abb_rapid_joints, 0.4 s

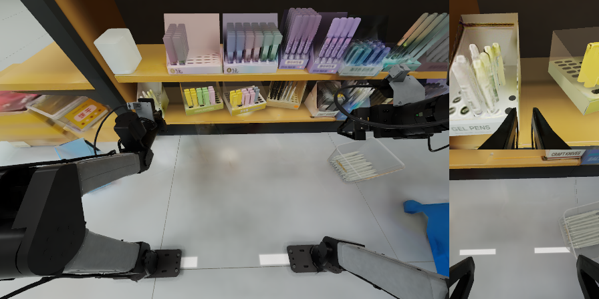R joints -12 77 99 -83 -5 -11, 281 -319 196, 50 -1 -86, 0 -100 1, 98. L joints 3 97 45 44 4 1, 492 290 70, 99 -1 -14, -1 -100 -1, 16. Camera 51 35 468, 55 -2 -84, -3 -100 0
T_ROB_R: MoveAbsJ [-12.0,76.8,99.3,-82.7,-5.2,-10.6], vmax, fine, tool0;
T_ROB_R: g_MoveTo 98.2;
T_ROB_L: MoveAbsJ [3.0,97.2,45.3,43.8,3.6,0.9], vmax, fine, tool0;
T_ROB_L: g_MoveTo 15.6;

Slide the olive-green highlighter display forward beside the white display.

T_ROB_L: MoveAbsJ [-19.8,104.0,48.9,48.5,-20.7,-2.0], vmax, fine, tool0;
T_ROB_L: g_MoveTo 20.7;
